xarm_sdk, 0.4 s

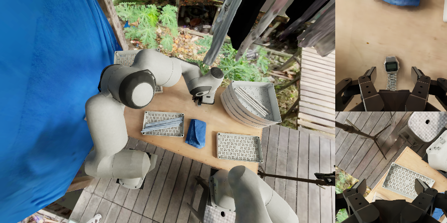R 143 -526 362, 0 -1 -100, -51 86 -1, 85. L 482 -57 59, -2 2 -100, -12 99 2, 62. Camera 60 87 922, 33 7 -94, 21 -98 0
right.set_servo_cartesian([142.8, -525.5, 361.5, -179.6, 0.0, -149.5])
right.set_gripper_position(848)
left.set_servo_cartesian([481.7, -57.4, 58.5, 178.9, -0.9, -173.1])
left.set_gripper_position(618)

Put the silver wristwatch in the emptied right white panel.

right.set_servo_cartesian([142.9, -525.4, 361.6, -179.6, 0.0, -149.4])
left.set_servo_cartesian([481.5, -59.0, 55.7, 179.7, -0.4, -173.9])
